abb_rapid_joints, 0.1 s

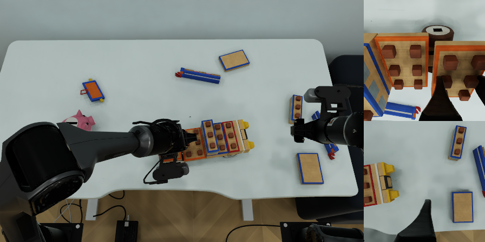R joints -6 72 -34 5 34 -10, 258 -320 203, 35 0 -94, -1 -100 0, 74. L joints -55 115 -62 29 37 92, 256 37 108, 26 4 -97, -14 99 0, 45. Camera -3 6 854, 40 -1 -92, 0 -100 1
T_ROB_R: MoveAbsJ [-6.2,72.3,-34.1,5.1,33.8,-9.8], vmax, fine, tool0;
T_ROB_R: g_MoveTo 73.9;
T_ROB_L: MoveAbsJ [-55.4,115.2,-62.0,28.7,37.1,92.3], vmax, fine, tool0;
T_ROB_L: g_MoveTo 44.8;

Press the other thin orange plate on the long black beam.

T_ROB_R: g_MoveTo 74.4;
T_ROB_L: MoveAbsJ [-56.2,116.5,-63.0,28.6,37.3,91.0], vmax, fine, tool0;
T_ROB_L: g_MoveTo 0.0;
